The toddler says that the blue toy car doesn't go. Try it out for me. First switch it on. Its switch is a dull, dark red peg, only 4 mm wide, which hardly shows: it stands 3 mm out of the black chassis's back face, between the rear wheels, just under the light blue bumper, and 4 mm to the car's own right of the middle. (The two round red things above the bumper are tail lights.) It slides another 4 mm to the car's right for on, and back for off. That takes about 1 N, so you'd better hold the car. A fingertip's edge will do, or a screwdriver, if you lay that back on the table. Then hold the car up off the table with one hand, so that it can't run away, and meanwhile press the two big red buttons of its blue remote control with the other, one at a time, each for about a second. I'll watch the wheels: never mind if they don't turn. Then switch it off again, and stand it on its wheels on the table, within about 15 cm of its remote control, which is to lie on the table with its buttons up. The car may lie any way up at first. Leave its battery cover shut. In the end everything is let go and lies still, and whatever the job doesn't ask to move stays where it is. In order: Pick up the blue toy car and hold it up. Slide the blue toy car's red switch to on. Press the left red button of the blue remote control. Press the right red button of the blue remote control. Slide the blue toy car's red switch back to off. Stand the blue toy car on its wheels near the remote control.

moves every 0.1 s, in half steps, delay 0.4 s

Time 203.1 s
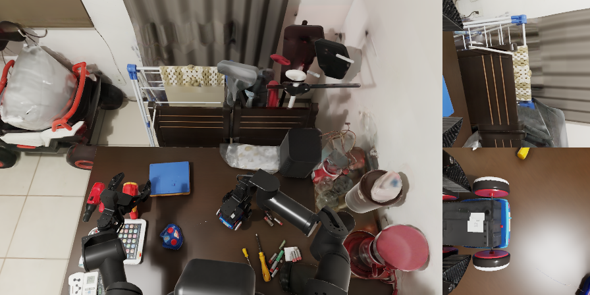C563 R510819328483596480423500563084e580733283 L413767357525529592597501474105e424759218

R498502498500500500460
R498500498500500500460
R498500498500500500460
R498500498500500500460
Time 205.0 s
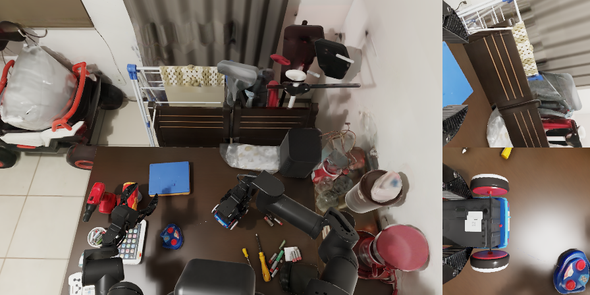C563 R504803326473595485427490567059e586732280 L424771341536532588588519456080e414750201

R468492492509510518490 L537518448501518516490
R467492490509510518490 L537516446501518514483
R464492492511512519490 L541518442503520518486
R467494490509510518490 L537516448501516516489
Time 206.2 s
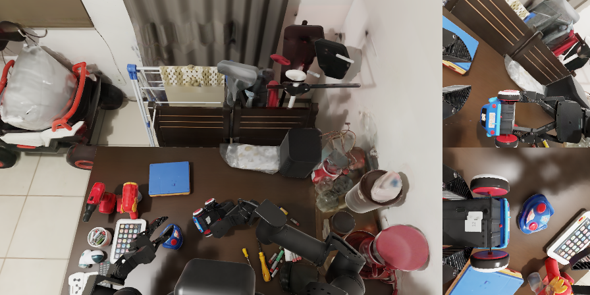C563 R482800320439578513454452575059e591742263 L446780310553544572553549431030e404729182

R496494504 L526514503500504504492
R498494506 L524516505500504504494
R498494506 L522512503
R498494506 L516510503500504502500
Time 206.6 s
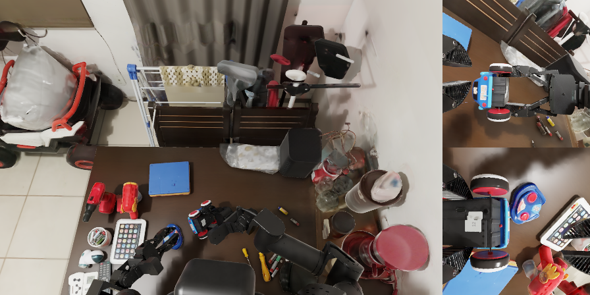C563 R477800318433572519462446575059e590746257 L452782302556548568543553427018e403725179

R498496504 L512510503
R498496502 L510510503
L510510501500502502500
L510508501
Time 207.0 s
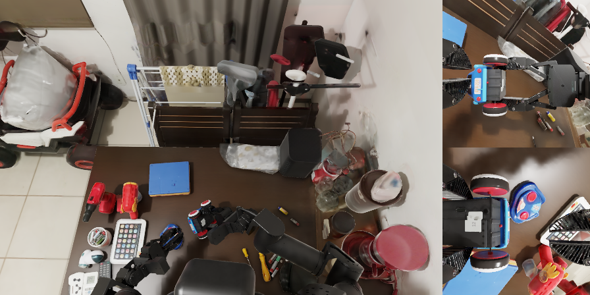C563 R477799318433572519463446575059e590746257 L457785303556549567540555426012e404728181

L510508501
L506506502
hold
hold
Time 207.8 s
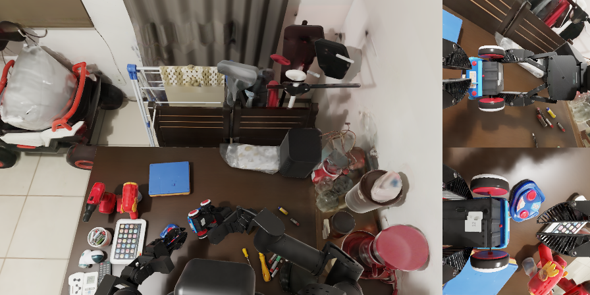C563 R477799318433572519463445575059e590746257 L460787304557550566538555426012e404730183

L526496507
L553494513498500498500
L561488519
L551490521
L535500520
L525506519
L513512515
L509512514
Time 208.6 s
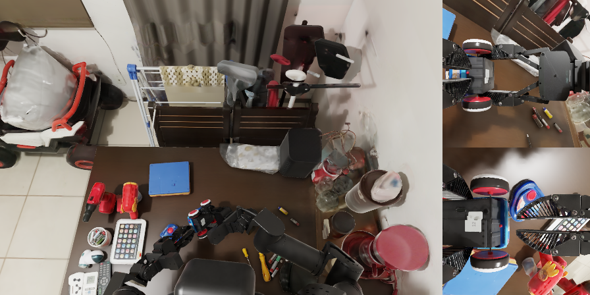C563 R477799318433572519463445575059e590746257 L468788306556551565538554425012e407735185

L503508510
L496508506
R498500496 L494502508
R498498496 L491498512
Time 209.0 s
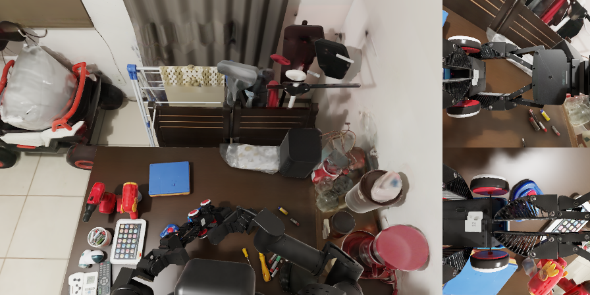C563 R477799319433572520463445575059e590746257 L472789310557550565538554425012e409739188

R498498494 L489494515
R498500492 L491494512
R496500494 L492494508
R496500492 L494494506
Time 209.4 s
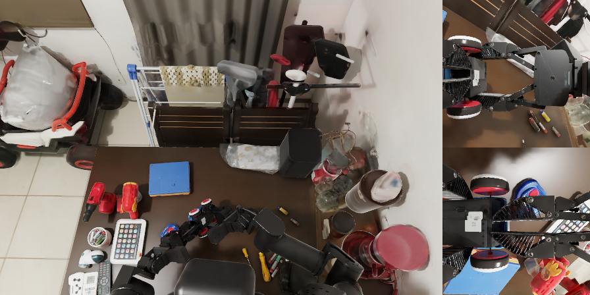C563 R477799320434572520464445575059e590746257 L472789311557550565538554425012e409741190

R496500492 L494490494
R498500494 L493484484
R500504496 L484484469
R504506504 L478486465
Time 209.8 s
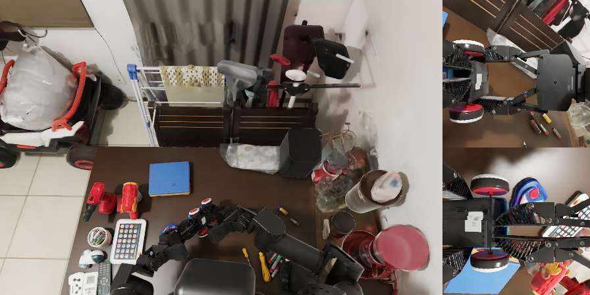C563 R477799320433572521464445575060e590746257 L471789313557550565538554425012e409741190

R506504506 L478494471
R506502506 L477500483
R504502504 L477502487
R502502504 L477506489
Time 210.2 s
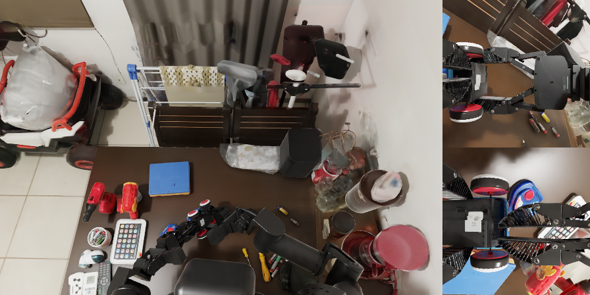C563 R476798318432571519463445575060e590746257 L469787309557550565538554425012e408738187

R502502504 L482508491
L484506493
L484506493
L486504495
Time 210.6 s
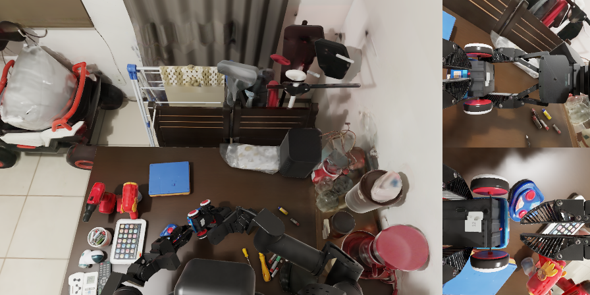C563 R476799318433572519463445575059e590746257 L465786306557550565538554425012e406733184

L486504495
L490502495
L494502496
hold
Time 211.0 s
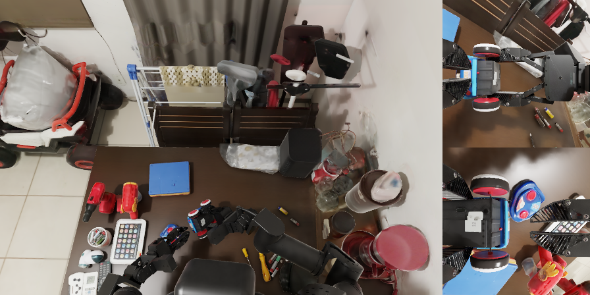C563 R476799318433572519463445575059e590746257 L462788304557550565538554425012e404731183

hold
hold
L472516499492502508500
L446532499485502515500
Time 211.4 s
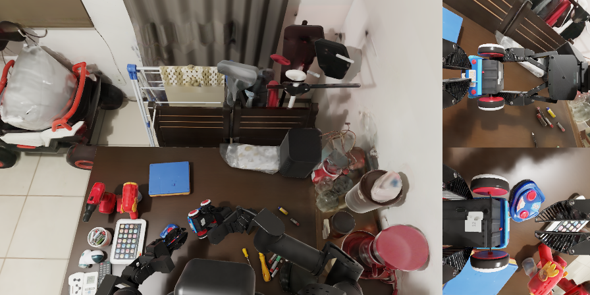C563 R477799318433572519463445575059e590746257 L460788304557550565538554425012e403730183

L444530503487500517500
L446530503487500515500
L440534501483500517500
L444530503485500515500
L446528503487500515500
L444532501485500515500
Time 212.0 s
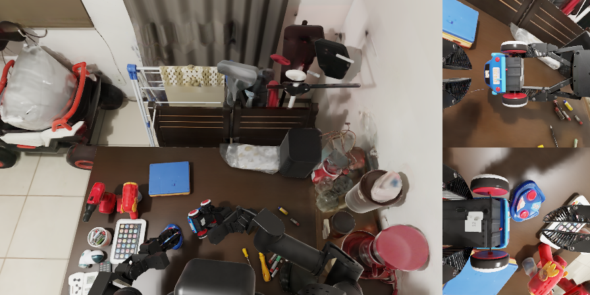C563 R477799318433572519463445575059e590746257 L451794303553561560533550420012e400729185

L446530501487500515500
L468516502492500508500
L474514501494500506500
L474516501492500508500
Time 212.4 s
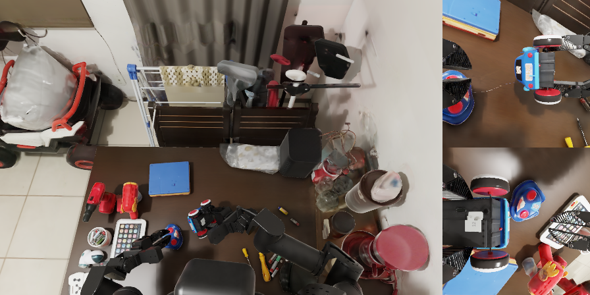C563 R477799319433572519463445575059e590746257 L440801303546572552528544414012e396729189

L472516501492500508500
L480512501494500506500
L484512499496500504500
L486508501496500504500
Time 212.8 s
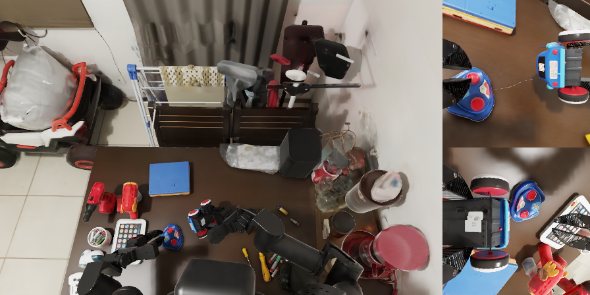C563 R477799319433572519463445575059e590746257 L433805302541579547525540412012e393729191

L486508501
L488508503496500504500
L486508501
L492504500
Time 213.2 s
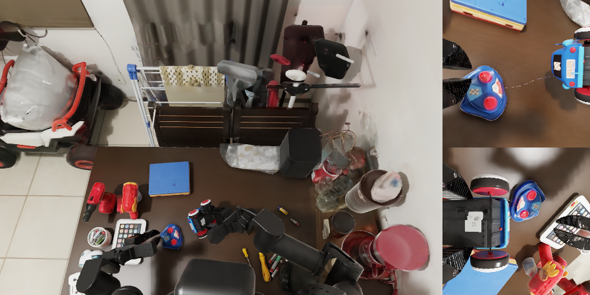C563 R477799319433572519463445575059e590746257 L429807302537582543524537410012e391729194

L496504500
hold
hold
hold
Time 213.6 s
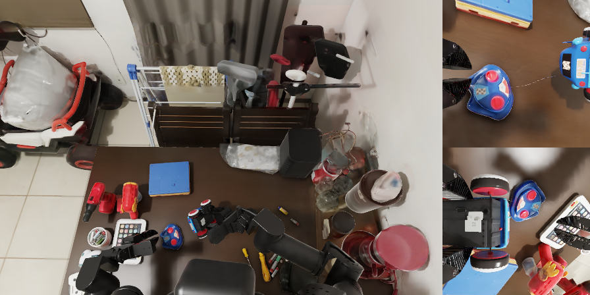C563 R477799319433572519463445575059e590746257 L427809303536584542523536409012e390730195

hold
L525512513
L547524526498500500500
L543520522
L541518524500502500495
L541522524500500500495
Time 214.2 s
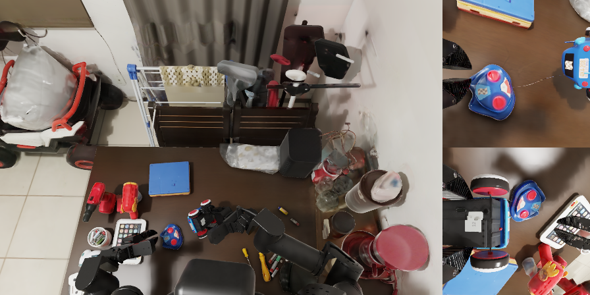C563 R477799319433572519463445575059e590746257 L427810303535584542523536409012e390730196

L545520524
L531524516500500500495
L519524513
L514524509
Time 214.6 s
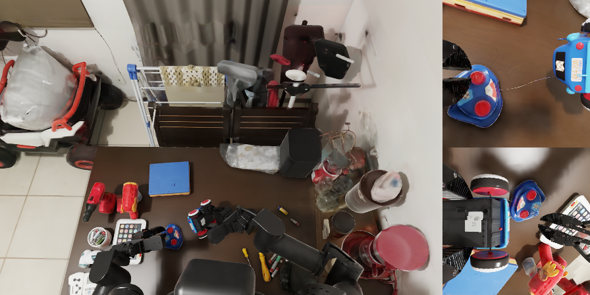C563 R477799319433572519463445575059e590746257 L435814308535584541523535409008e392736201

L512518507
L506510504
L500510502
L498512500
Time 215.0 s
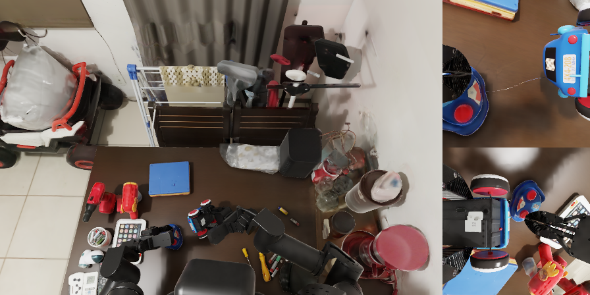C563 R477799319433572519463445575059e590746257 L441819311535584541522535409000e395741205

L500516500
L502514500
L502514500
L500510498
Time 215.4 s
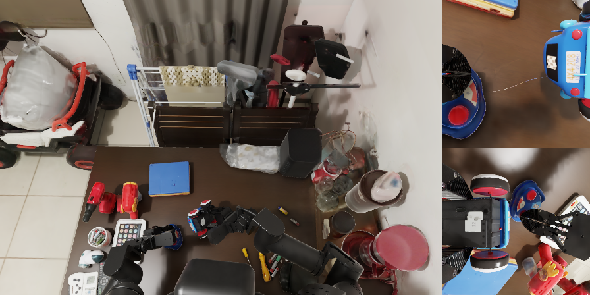C563 R477799319433572519463445575059e590746257 L442821312535584541522535409000e396742207

L498508496
L498508494
L498508494
L498508494
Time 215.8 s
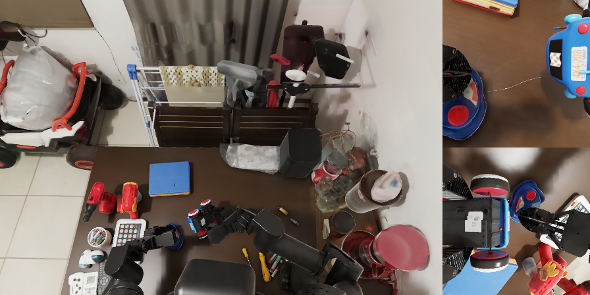C563 R477799319433572519463445575059e590746257 L442823312536584542522536409000e396743207

L498508494
L498508494
L498508494
L498508494
L498508494
L498508494
L498508494
L498508494
L507482472
L515454449
L521468447
L516498459
L510514465
L513510473
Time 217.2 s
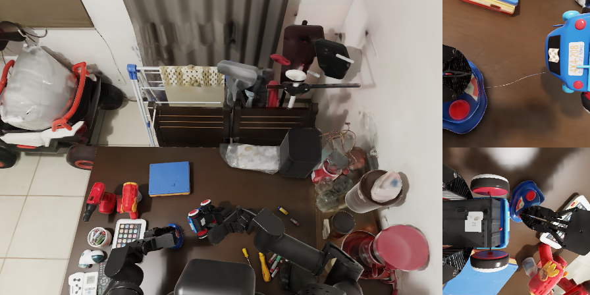C563 R477799319433572519463445575059e590746257 L443821309535584541523535409000e396742205

L509508478
L507504486
L504506494
L502510500
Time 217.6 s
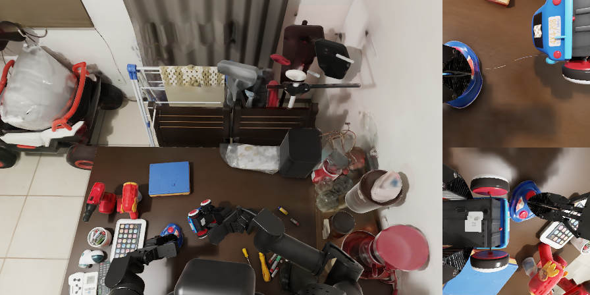C563 R477799319433572519463445575059e590746257 L445820301535584541523535409000e396738199

L500516500
L502510500
L502508500
L500510500
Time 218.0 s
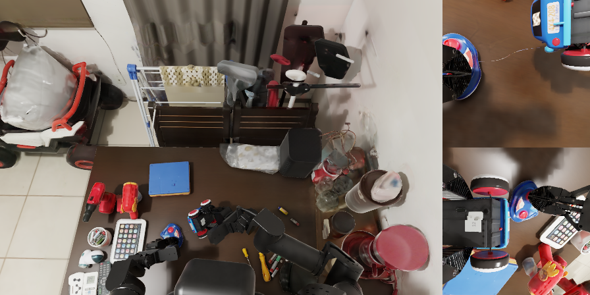C563 R477799319433572519463445575059e590746257 L446821299535584541522535409000e397737197

L500508498
L498506496
L498506496
L498506496
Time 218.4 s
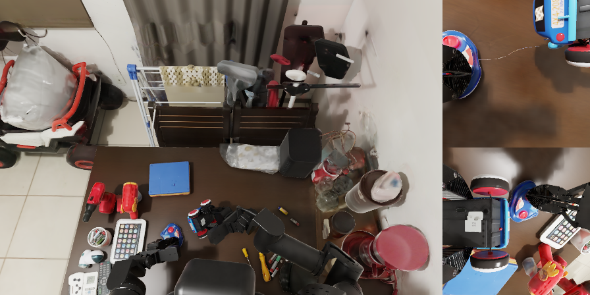C563 R477799319433572519463445575059e590746257 L447823299536584541522535409000e397738197

L498506496
L498506496
L498506496
L498506496
L498506496
L498506496
L498506496
L498506494
L498506494
L502460494502500496514
L506414494508500492506
L514392499519500483507
L518402495527500477500
L522414499527498475505
L528420507527498477505
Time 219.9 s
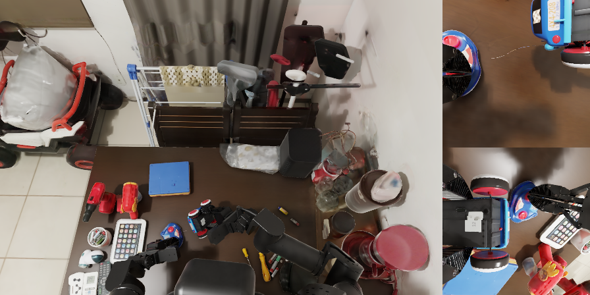C563 R477799319433572519463445575059e590746257 L447818299537583542523536410004e397736196

L545424524527498477506
L556430533527500475500
L537456522517500483500
L510488507504500496500
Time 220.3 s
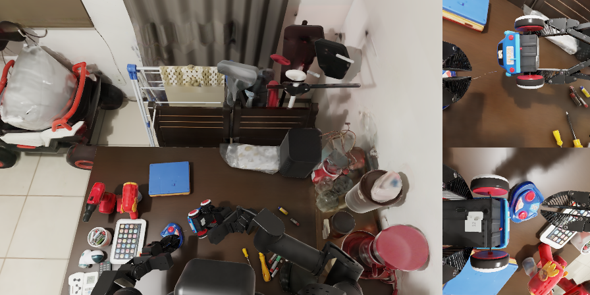C563 R477799319433572519463445575059e590746257 L452799299550566556531547417008e396728187

hold
hold
L502496500
L502496500
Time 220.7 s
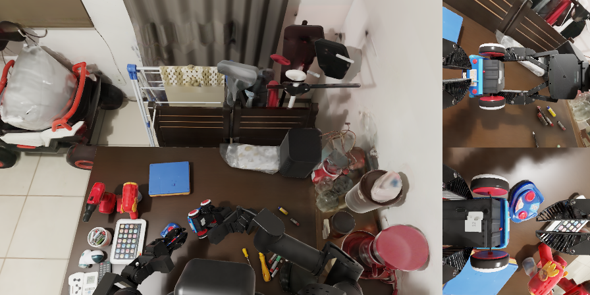C563 R477799319433572519463445575059e590746257 L460788304557551565538554425012e399728185

hold
hold
hold
hold
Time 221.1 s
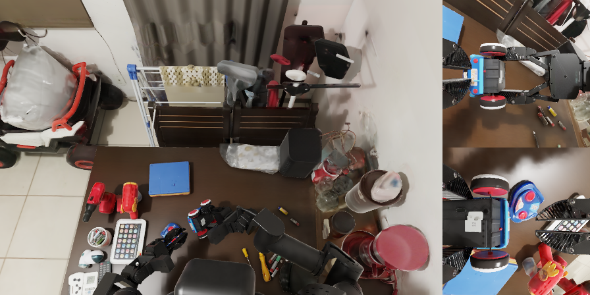C563 R477799319433572520463445575059e590746257 L460788304557551565538554424012e399728185

L523492511
L547486524
L555484527
L549492524
L533504520
L523508519
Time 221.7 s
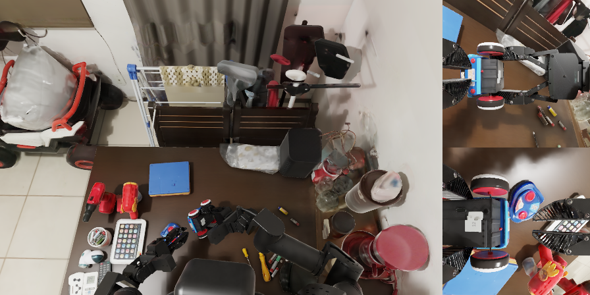C563 R477799319433572520463445575059e590746257 L462788305557552564537554424012e399730186

L511514515
L509514514
L502514508
L498514504
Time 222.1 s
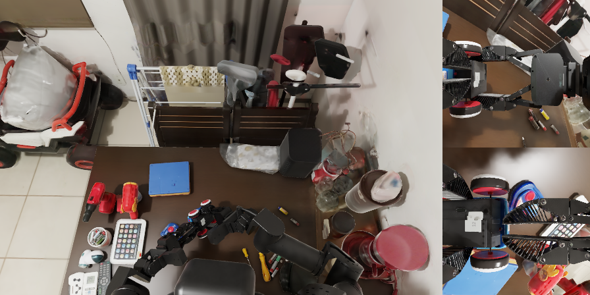C563 R477799319433572520463445575059e590746257 L471787309557551565538554425012e403736190

L500516496
R498496498 L503516490
R498496496 L505516486
R498496496 L505516486
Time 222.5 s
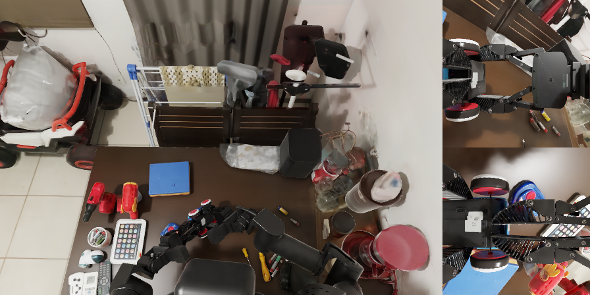C563 R477799319433572520463445575059e590746257 L472789311557550565537554425012e404739192

R496496498 L503512490
R496496498 L503510490
R496496498 L497498488
R496498498 L493488486
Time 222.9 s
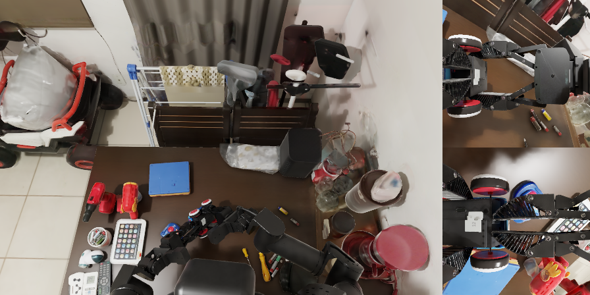C563 R477799319434572520463445575059e590746257 L473790310557550565538555425013e404739191

L477482481
R504504504 L469480480
R508508504 L471486485
R506506504 L476496491
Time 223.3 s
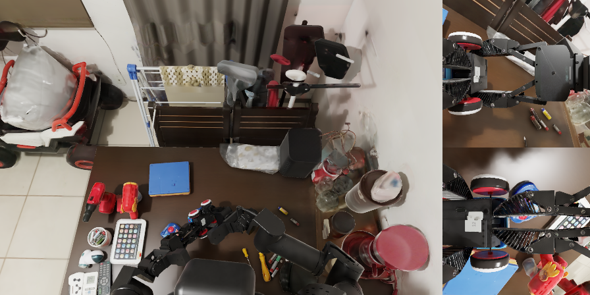C563 R476799318433572519463445575059e590746257 L472790309557550565538555425013e404737190

R506506502 L476504493
R504502502 L474508493
L478510493
L480508495
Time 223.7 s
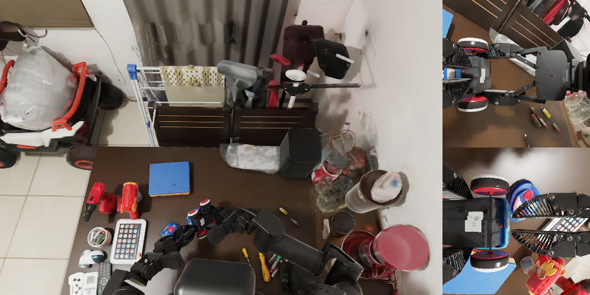C563 R476798318433571519463445575059e590746257 L468786306557550565538554425013e401732187

L482506497
L482506497
L484506497
L488506497
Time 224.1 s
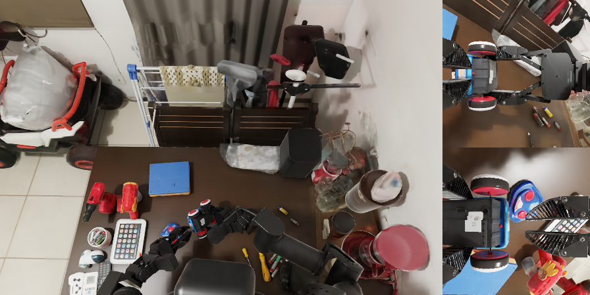C563 R476799318433571519463445575059e590746257 L464787305557550565538554425013e399730186

L492504498
L496504498
L498504500
hold
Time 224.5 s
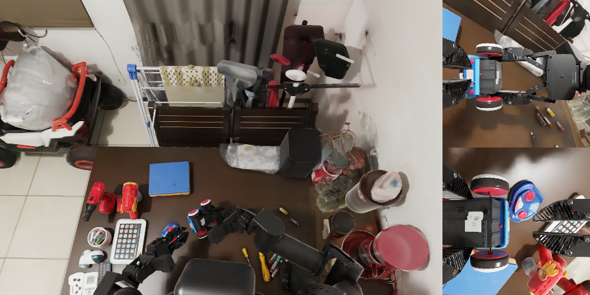C563 R476799318433572519463445575059e590746257 L461788304557550565537554425013e398729186

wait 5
R516492499490502508490 L512496507495510488512
R532482498481504515490 L529492515491520476512
R544478506479508517490 L529490525491522474523
R540478504477508517490 L531490524489522473518
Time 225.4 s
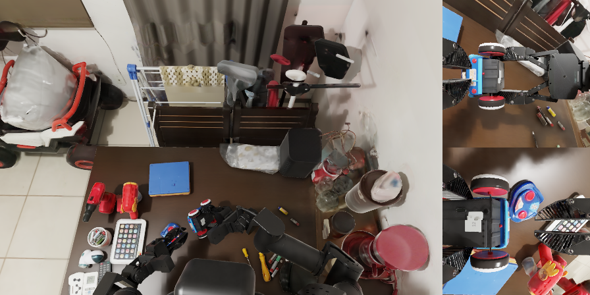C563 R476799319433572520463445575059e591745257 L460788304557551565538554425013e398729186

R540478502477508517490 L531488522489524473526
R542478502477506517490 L531488524491524472519
R542480500477506517490 L531490524491522472526
R542480502477508515490 L533492524489522473519
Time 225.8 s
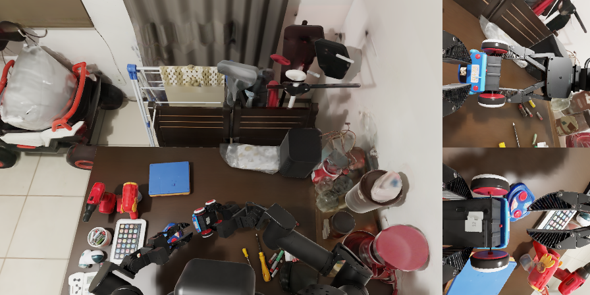C563 R482795318426566512471452583059e595743255 L466787306573544553535542416031e394733195

R540480500475508517490 L533490524489524473526
R540478500475506517490 L533488524489524473519
R542482502477506517490 L533488524489522473526
R538480502479508515490 L533488524491520474519
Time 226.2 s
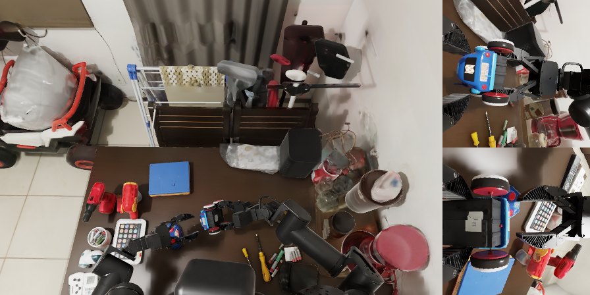C563 R490790318419558505480465591059e600740252 L473784310588531535527528408059e393741209

R526490501484506509490 L523492517495512484512
R516494499490502507490e499504490 L521496513497506490515
R512494497492502506490 L522496507498506492511
R508492500492502506490 L524496505498506492509
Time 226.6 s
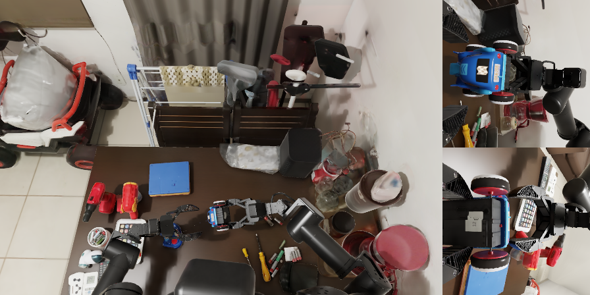C563 R498785318412547499488479597059e603738250 L479782313597515517515515402086e397748223

R506494498494500506490 L520496505498504494500
R506496500494502504490 L516498503498504496500
R506496498494502504490 L514496503498504496500
R506496496 L514496503
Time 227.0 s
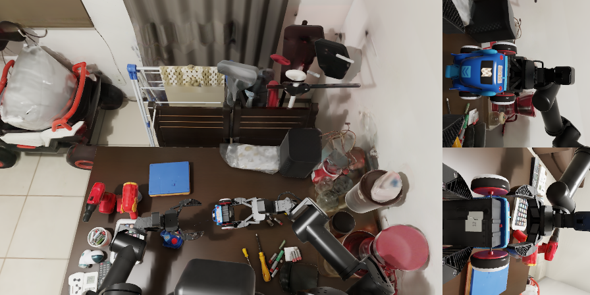C563 R502783318410543498491486599059e604738248 L484782316599508511510511401103e402752230

R506496498496500502490 L514498503498502496500
R506496498496500504490 L514498503498504494500
R504498498 L508498502
L504498502
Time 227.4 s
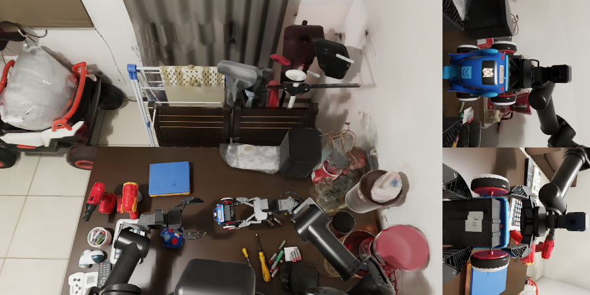C563 R503782318409540497493489599059e604738247 L487781316599506509508510401105e404753232

hold
hold
hold
hold
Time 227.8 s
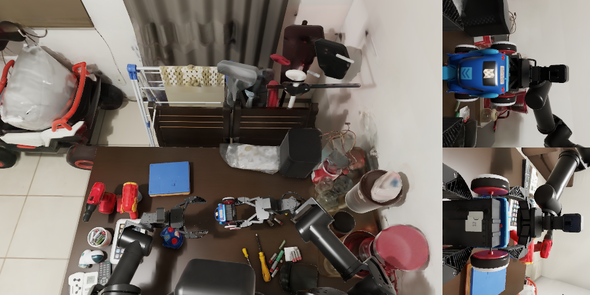C563 R504782318408539497493491599059e605738247 L489781317600504507507508401105e406754234

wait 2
L528500501500498498494
L550500503500496494494
L548500500500498494495
L536502502
L532502504
L532500502
